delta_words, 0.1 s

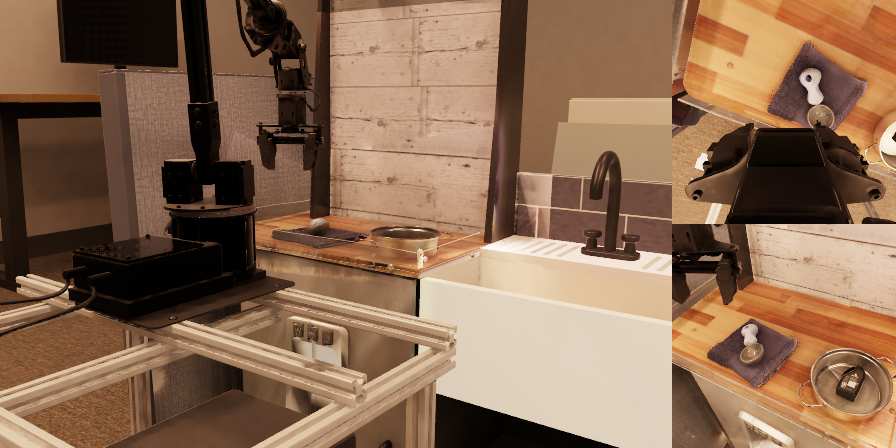R -67 91 990, 0 100 0, 96 0 -26, 49. Camera 203, 0 18 98, 100 0 0

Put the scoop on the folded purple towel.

done
